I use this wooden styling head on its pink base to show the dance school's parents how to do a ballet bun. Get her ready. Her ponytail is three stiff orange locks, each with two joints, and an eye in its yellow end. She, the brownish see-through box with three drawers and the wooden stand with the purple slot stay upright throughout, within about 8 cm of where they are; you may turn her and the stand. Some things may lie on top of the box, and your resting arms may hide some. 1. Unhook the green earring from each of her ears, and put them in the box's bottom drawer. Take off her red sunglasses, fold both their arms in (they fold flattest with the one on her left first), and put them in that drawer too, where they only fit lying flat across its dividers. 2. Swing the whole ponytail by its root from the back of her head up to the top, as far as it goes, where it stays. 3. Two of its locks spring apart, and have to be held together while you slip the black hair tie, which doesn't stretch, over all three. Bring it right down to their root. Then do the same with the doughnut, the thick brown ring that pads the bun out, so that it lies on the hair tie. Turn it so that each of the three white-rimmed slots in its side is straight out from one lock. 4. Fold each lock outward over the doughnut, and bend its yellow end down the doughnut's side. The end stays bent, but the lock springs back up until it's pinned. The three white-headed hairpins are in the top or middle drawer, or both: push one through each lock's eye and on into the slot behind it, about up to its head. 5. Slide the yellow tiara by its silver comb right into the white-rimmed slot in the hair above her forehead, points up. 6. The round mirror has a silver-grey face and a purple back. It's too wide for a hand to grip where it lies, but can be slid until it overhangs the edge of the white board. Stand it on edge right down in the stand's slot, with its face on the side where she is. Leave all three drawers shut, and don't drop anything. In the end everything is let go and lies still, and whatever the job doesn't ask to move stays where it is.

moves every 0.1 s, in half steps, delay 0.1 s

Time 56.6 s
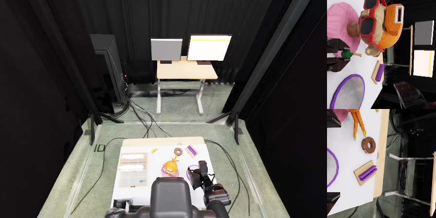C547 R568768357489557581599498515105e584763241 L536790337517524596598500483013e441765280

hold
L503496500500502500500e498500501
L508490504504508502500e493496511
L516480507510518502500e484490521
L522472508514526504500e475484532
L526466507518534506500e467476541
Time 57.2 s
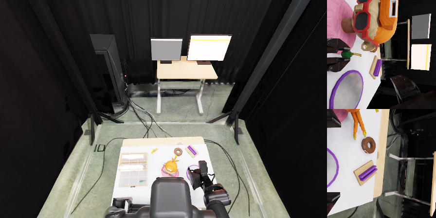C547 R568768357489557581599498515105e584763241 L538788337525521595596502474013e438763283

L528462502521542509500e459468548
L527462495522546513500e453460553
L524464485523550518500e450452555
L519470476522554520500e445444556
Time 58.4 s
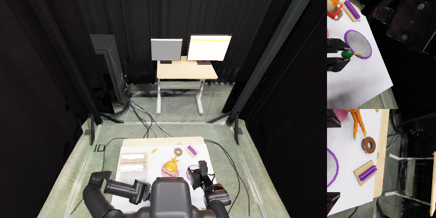C547 R568768357489557581599498515105e584763241 L534782320588536530508550414013e406726306

L414510466502532540500e453420487
L412506470501526538500e456426479
L415500470498522535500e460432474
L419494472497518534500e464440470
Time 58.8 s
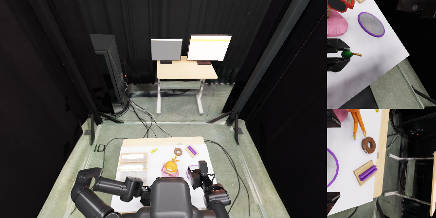C547 R568768357489557581599498515105e584763241 L517785313579561511475548416013e397711303

L426492474496514529500e469450466
L435488476497512524500e473458465
L444488480497510521500e477466467
L453488482497508518500e481474471
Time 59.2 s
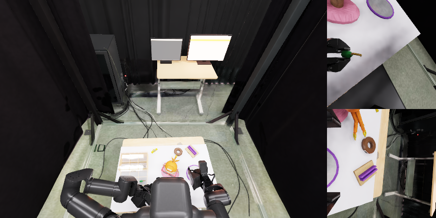C547 R568768357489557581599498515105e584763241 L502784307565576501457538418013e391701297

L464488486497506515500e486482478
L475490489498504510500e490486482
L488494495e494492490
L495498497e499496496
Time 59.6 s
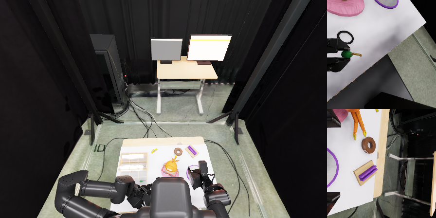C547 R568768357489557581599498515105e584763241 L495782304558581497451532419013e388697293

hold
hold
hold
hold
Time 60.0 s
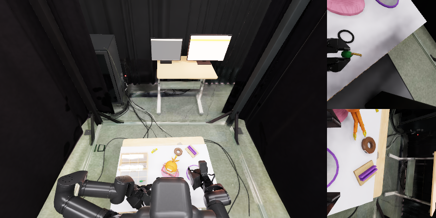C547 R568768357489557581599498515105e584763241 L495782304558582497451532419013e387697291

L471510527501492510500e496496493
L393534587499470530500e483490462
L298550642493442550500e471490428
L236540646484420555500e469498404
L233514605476412543500e474510401
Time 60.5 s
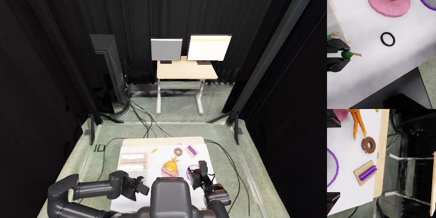C547 R568768357489557581599498515105e584763241 L466789322535593505469517406013e384696282

L283498552474422525500e485518414
L366494518482448510500e492516444
L445496507494476502500e498506479
L488498502498494501500
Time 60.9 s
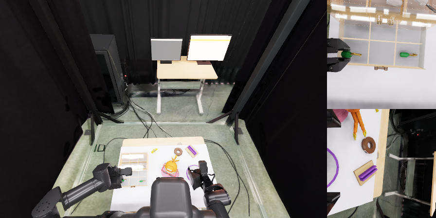C547 R568768357489557581599498515105e584763241 L430789332518598502512500401013e381698267

hold
hold
hold
hold
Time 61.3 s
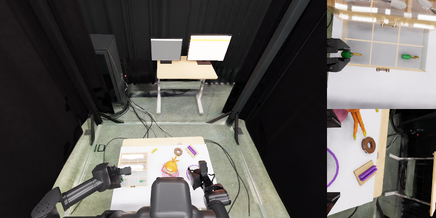C547 R568768357489557581599498515105e584763241 L429789332517599502513500401013e381698267

L500512500
L500524500
L500532497
L499524496
L497524497
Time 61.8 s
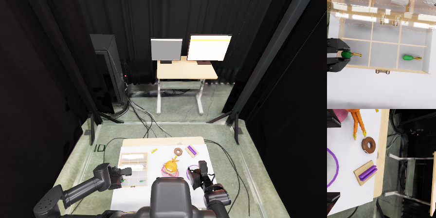C547 R568768357489557581599498515105e584763241 L429793332517599503513500401013e381698270

L499528498
L499530498
L500522497
L499512498500500500514
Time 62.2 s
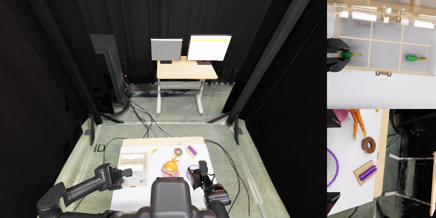C547 R568768357489557581599498515105e584763241 L429798332517599502513500401013e381697273

L499504498500500500510
L499502498500500500507
hold
hold
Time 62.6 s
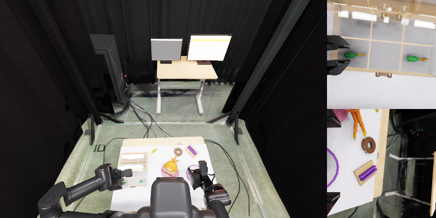C547 R568768357489557581599498515105e584763241 L429799332517599503513500401022e381697273

hold
L499488498
L500476500
L501470502
L501468504
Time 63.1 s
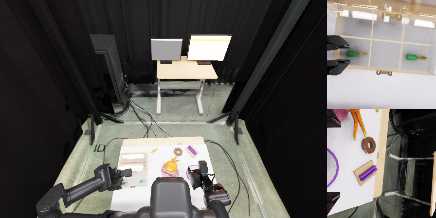C547 R568768357489557581599498515105e584763241 L429797331517599502513499401022e381697271

L501466504
L502466506
L502466506
L501474504
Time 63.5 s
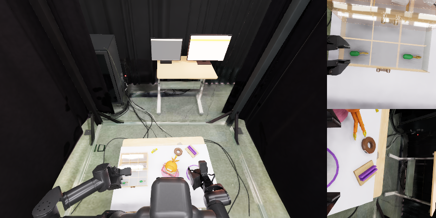C547 R568768357489557581599498515105e584763241 L429791331517599502513499401022e381698268

L500486506
L501494504
L500496503
L500496503
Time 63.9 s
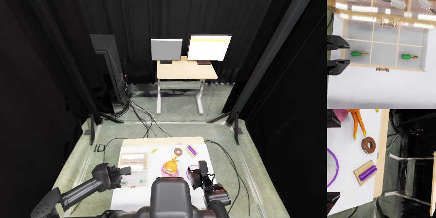C547 R568768357489557581599498515105e584763241 L429788332517599502513500401022e381699266

L500496503
L500496503
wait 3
L501504502503502500500e500502497
L507512502510506502500e499508490
L518518500521512503500e499516477
